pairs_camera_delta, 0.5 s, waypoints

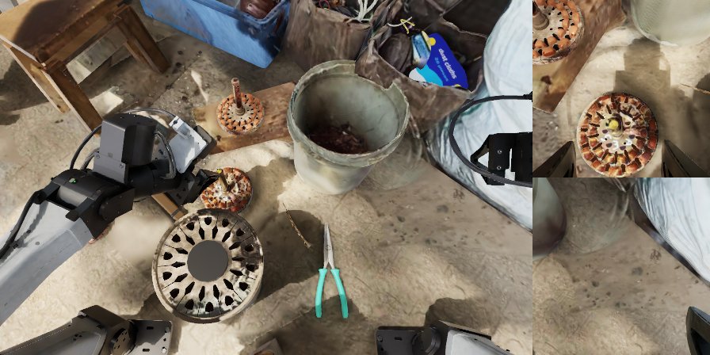R 367 -27 450, 5 -7 100, 100 0 -5, 98. L -122 -20 599, 52 -16 84, 69 66 -30, 54. Camera 723, -2 -42 -91

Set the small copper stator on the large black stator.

R: grip=+1 | L: position x=-10 y=+23 z=+37 rotation rx=-6.3 ry=-4.5 rz=+1.3 grip=+1
